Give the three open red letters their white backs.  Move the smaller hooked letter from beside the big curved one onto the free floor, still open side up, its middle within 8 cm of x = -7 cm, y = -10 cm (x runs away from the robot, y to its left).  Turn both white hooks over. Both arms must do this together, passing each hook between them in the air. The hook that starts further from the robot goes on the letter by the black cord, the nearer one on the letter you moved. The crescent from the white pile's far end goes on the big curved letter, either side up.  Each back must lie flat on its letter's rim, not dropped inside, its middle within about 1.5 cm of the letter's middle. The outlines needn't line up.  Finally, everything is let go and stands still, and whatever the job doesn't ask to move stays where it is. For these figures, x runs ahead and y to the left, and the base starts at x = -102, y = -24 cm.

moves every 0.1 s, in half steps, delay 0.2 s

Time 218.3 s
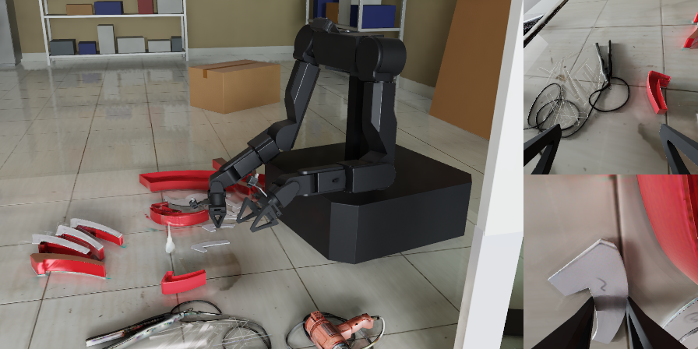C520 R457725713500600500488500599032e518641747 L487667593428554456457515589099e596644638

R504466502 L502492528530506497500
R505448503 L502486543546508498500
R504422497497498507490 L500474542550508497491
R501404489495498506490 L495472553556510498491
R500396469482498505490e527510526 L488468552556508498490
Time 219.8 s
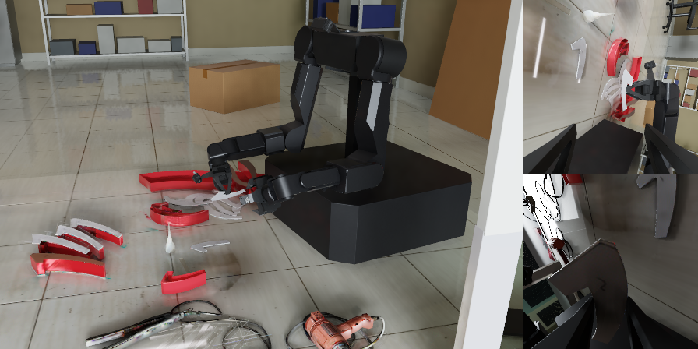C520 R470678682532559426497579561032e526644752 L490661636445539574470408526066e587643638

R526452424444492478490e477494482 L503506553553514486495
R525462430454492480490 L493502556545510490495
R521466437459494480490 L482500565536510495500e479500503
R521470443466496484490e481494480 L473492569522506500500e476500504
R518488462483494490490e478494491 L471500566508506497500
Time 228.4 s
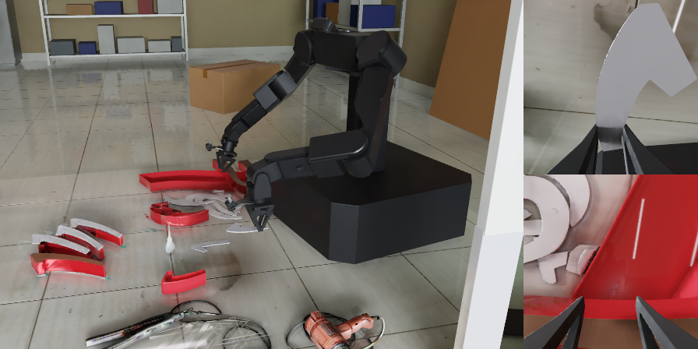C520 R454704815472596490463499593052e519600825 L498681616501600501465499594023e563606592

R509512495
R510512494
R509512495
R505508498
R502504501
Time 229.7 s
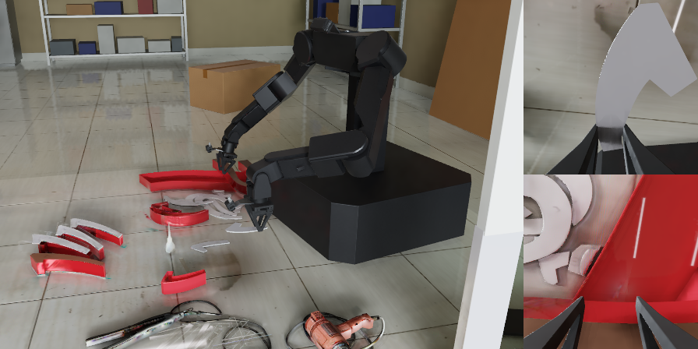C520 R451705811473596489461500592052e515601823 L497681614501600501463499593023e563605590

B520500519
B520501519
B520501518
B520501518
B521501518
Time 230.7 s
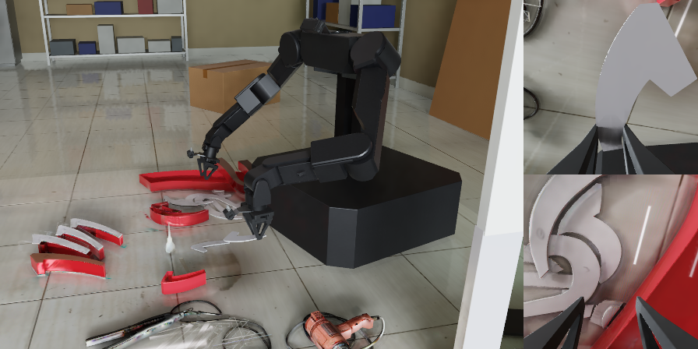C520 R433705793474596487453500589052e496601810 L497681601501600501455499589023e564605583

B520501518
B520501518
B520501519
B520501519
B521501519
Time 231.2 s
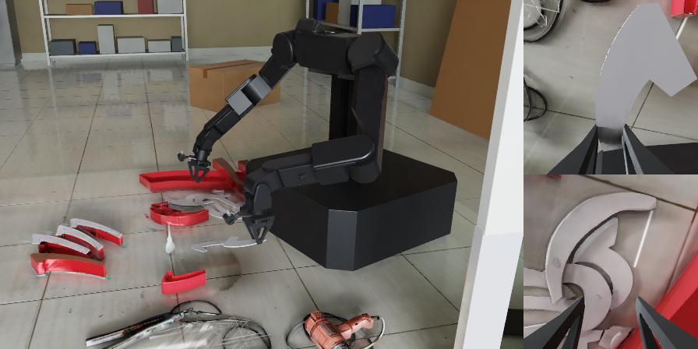C520 R424705781475596486449500586052e486601802 L497681593501600501451499587023e565605578

B521501519
B521501518
B521501518
B520501518
B520500518
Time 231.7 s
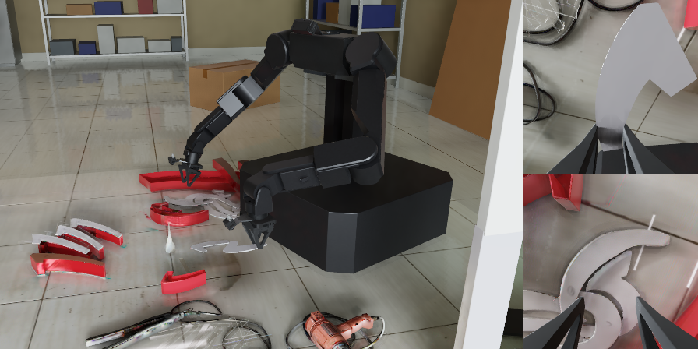C520 R417705772476596485446500584052e478601795 L497681586501600502447499585023e566605575

B520500519
B520500519
B520501519
B521501518
B521501518
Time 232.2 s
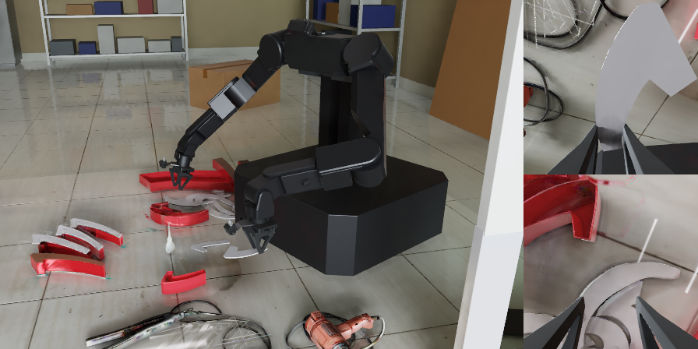C520 R409705761476596483442500581052e469601786 L498681579501600502444499583023e567605571

B521501518
B521501518
B516500513
B511500508
B506500504
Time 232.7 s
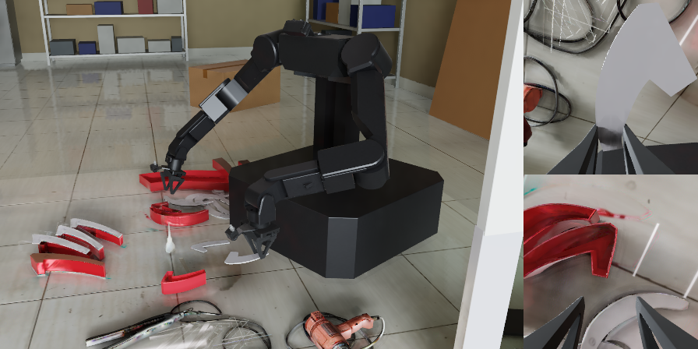C520 R402705749477596482438500579052e461601778 L499681571500600502440499580023e568605567

hold
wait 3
R500506500
R501512499
R498524496501498501500
R497534497
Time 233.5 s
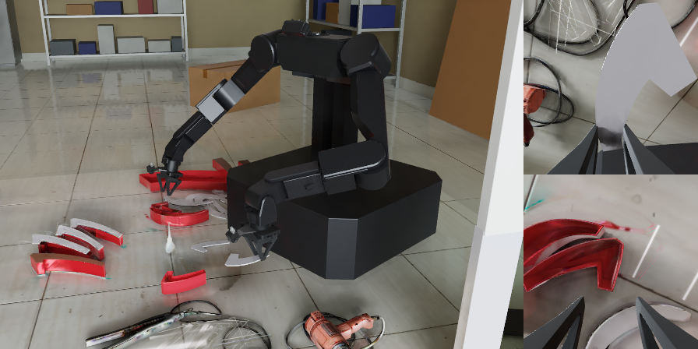C520 R401705747477596482437500578052e459602775 L499681571500600502439499580023e569605566

R497538497501500499500
R497540500
R493538505
R493534507
R495530512
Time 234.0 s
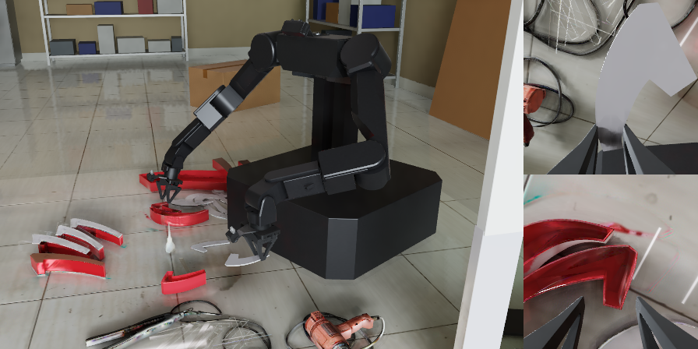C520 R400714744477596481435500576052e457607769 L499681571500600502439499580023e569605566

R495526512
R498520511
R498514509
R499508507
R496502507
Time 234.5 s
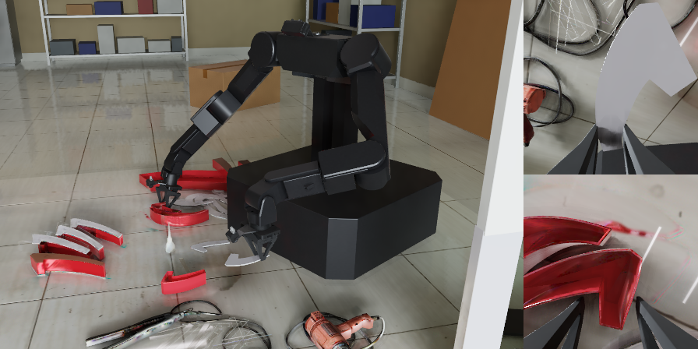C520 R400719744478596482436499577052e455611764 L499681571500600502439499580023e569605566

R497502506
R497502506
R499502504
R499502501500498500493
R500500500500498500493
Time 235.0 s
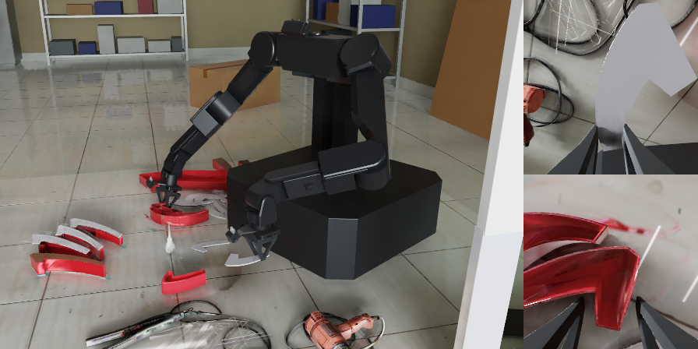C520 R399719745478596482436499577052e455611763 L499681571500600502439499580023e569605566

R497500503
hold
hold
hold
R500500500500500500460
R500500500500500500460
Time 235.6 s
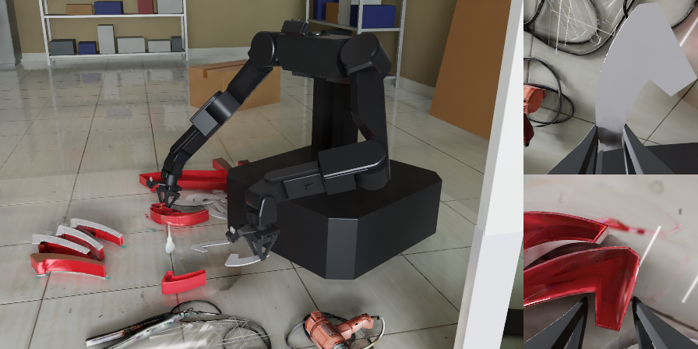C520 R399719745478596482436499576037e455611763 L499681571500600502439499580023e569605566

R500500500500500500472
R500500500500500500474
R500500500500500500474
R500502500500500500474
R501496499
R502492504
R506480503
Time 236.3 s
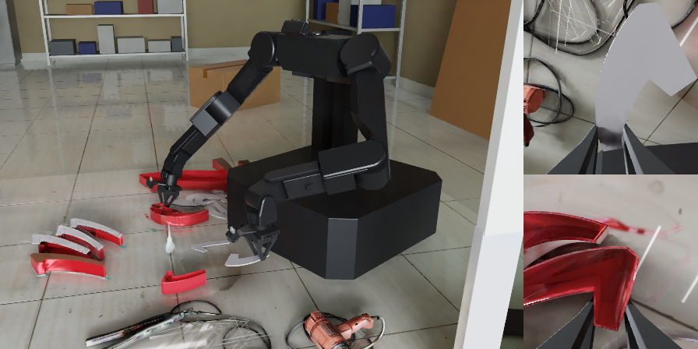C520 R399719745478596483436499577027e455610764 L499681571500600502439499580023e569605566

R505468515
R502452518
R501442514
R502434507
R504428504497496503490
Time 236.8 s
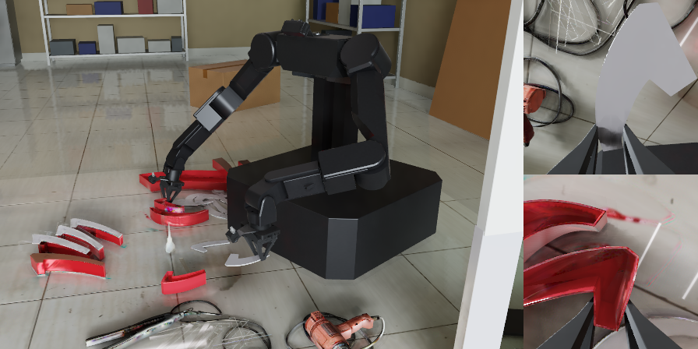C520 R402712749479596483437499577027e458605771 L499681571500600502439499580023e569605566

R501430501497496503490
R501434499497494503490
R500450494
R500464494e509480519
R500482494e509494511
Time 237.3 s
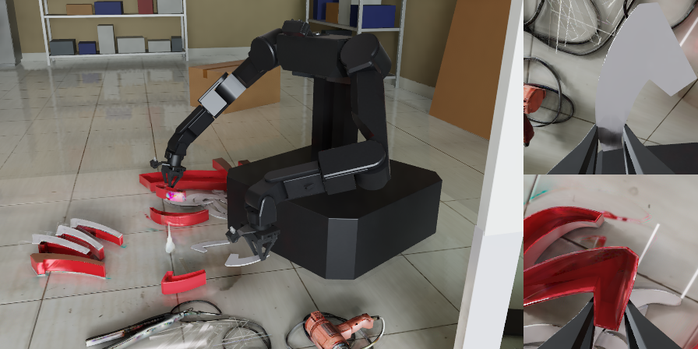C520 R404698751478596483436499577027e460595781 L499681571500600502439499580023e569605566

R497492494
R500498494
hold
R500500497
R500500497
hold
B498502494
B494503489
B490505484
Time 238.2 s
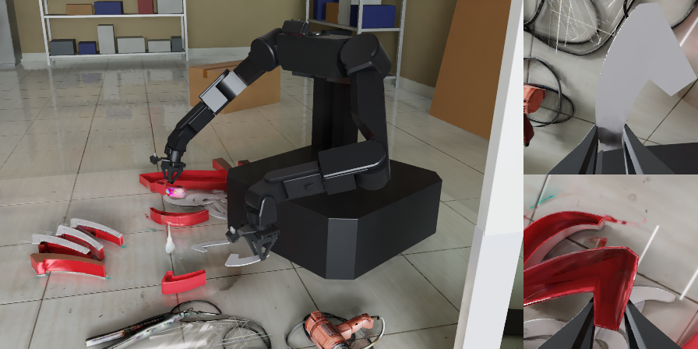C520 R404696751478596482435499576027e462593784 L499681571500600502439499580023e568605566

B487506481
B485506479
B485506479
B484506480
B484506480
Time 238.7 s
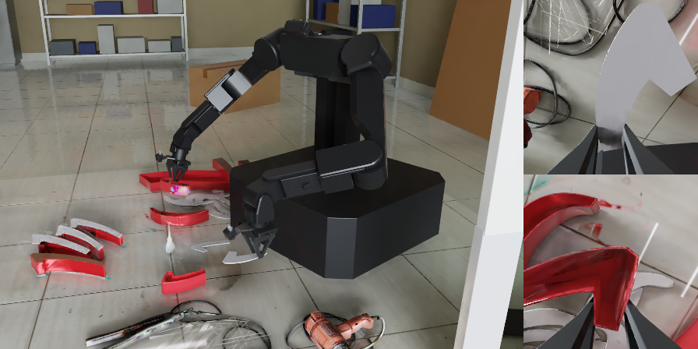C520 R410696759477596483438499579027e468593789 L497681575501600502443499582023e567605567

B484505480
B484505480
B485505480
B485505480
B485505480
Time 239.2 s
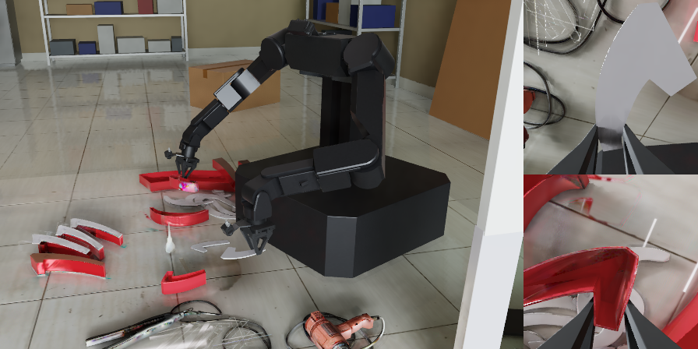C520 R417696768476596484442499582027e478593795 L496681580501600502447499585023e565605569

B484505480
B484505480
B484505480
B484506480
B484506480
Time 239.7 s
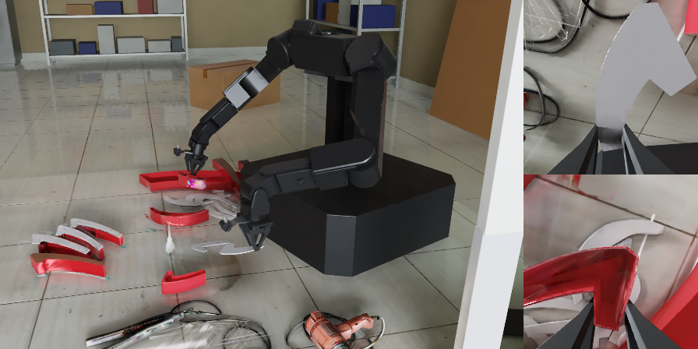C520 R426696777476596485446499584027e487593802 L495681586501600501451499587023e563605571

B485506480
B485506480
B489505486
B492503491
B495502496
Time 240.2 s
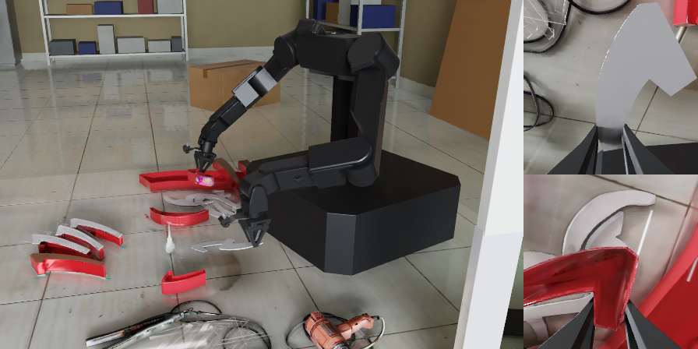C520 R435696786475596486451499587027e496593807 L494681592501600501456499590023e562605573

hold
hold
hold
R502500485
R505502473
R510502434
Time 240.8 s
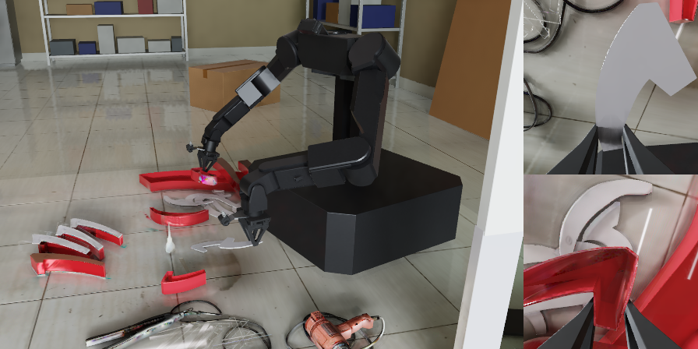C520 R435695787474596488452498588027e499594808 L494681592501600501456499590023e562605574

R519506404
R528508365493492500490
R530506350493488500490
R526502341491482499490
R526502341491478499490
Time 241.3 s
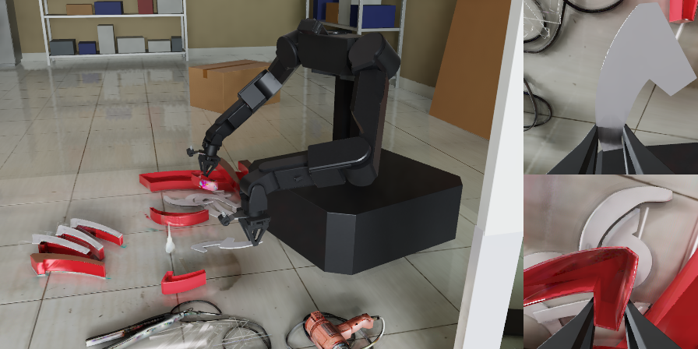C520 R439697770474596490451496587027e500599805 L494681592501600501456499590023e562605574

R527502348494476499490
R528504349494476499490
R528502349494476499490e493564442
R528502349494476499490e492564437
R529502347491478499490
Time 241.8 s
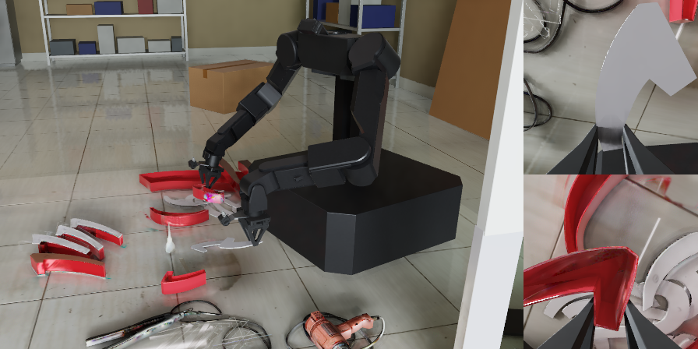C520 R445698733478596485434497575027e497613793 L494681592501600501456499590023e562605574

R529502352494476499490
R529502356496478500490
R527502355496478500490
R529504359497478498490
R526508364498478499490
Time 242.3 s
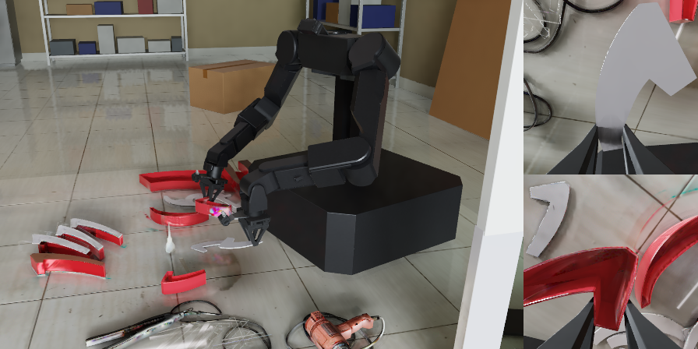C520 R451698699481596478421498561027e493625775 L494681592501600501456499590023e562605574

R527512371499478497490
R529514370500478496490
R527512371501478498490
R525512370501480498490
R527522383501482498490e492516390
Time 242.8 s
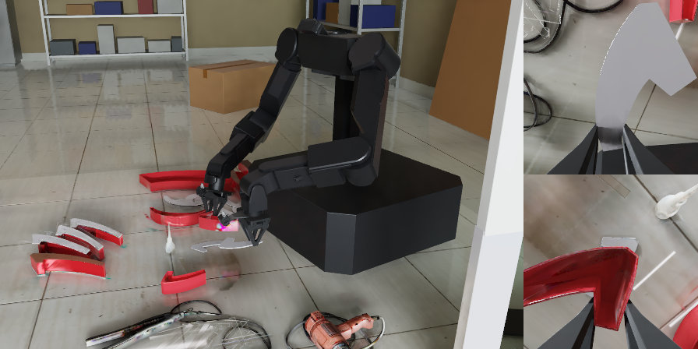C520 R456699666486595473411499545027e488632751 L494681592501600501456499590023e562605574

R527534394503484499490e499512394
R527554416505492496490
R524566430504496498490
R519570453
R520570470507500497490
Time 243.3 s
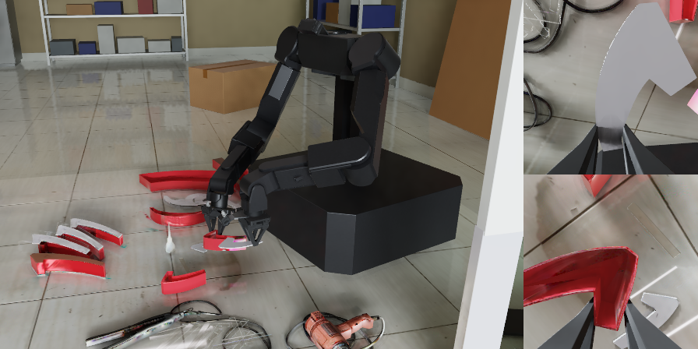C520 R461706643488595470407500536027e487634730 L494681592501600501456499590023e562605574

R511558486508500498490
R507546492507500500490
R502530497
R504522500
R503512499
